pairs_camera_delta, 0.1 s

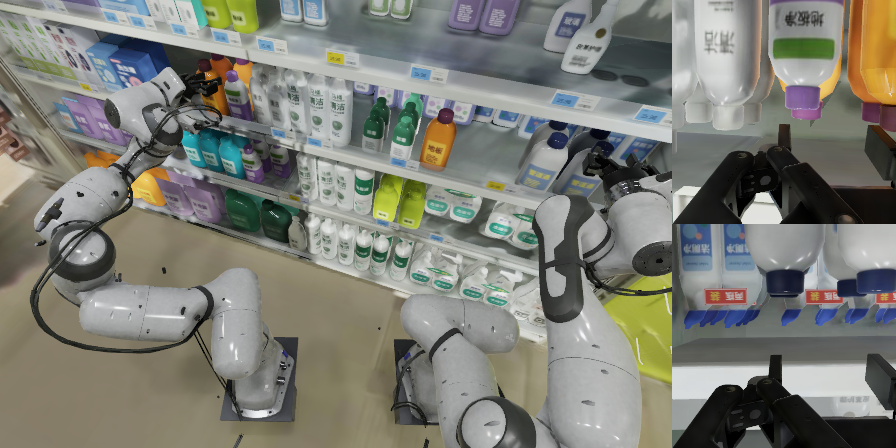R 623 -154 810, 34 -61 71, -94 -27 21, 65. L -387 -448 1113, 45 -54 71, -89 -35 30, 60. Camera 1140, -1 -60 -80

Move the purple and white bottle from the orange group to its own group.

R: position x=+0 y=+0 z=+0 grip=+1 | L: position x=+10 y=+3 z=+6 rotation rx=-0.5 ry=-0.6 rz=+1.7
